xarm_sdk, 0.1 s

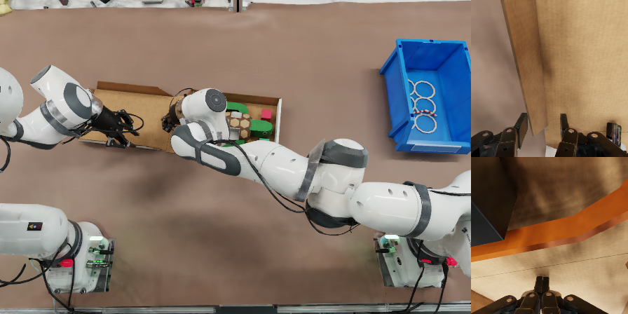R 442 284 19, 24 59 -77, -92 38 0, 1. L 344 373 61, -10 -45 -89, 99 -14 -4, 40. Camera -96 21 1036, 36 0 -93, -1 -100 0
right.set_servo_cartesian([442.1, 283.6, 18.6, 179.8, 39.9, -112.5])
right.set_gripper_position(7)
left.set_servo_cartesian([343.6, 372.6, 61.3, -177.1, 27.0, 83.5])
left.set_gripper_position(391)

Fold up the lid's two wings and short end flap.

right.set_servo_cartesian([438.2, 278.0, 6.1, 180.1, 38.0, -111.8])
right.set_gripper_position(2)
left.set_servo_cartesian([362.5, 377.9, 43.5, -169.3, 35.9, 89.6])
left.set_gripper_position(330)
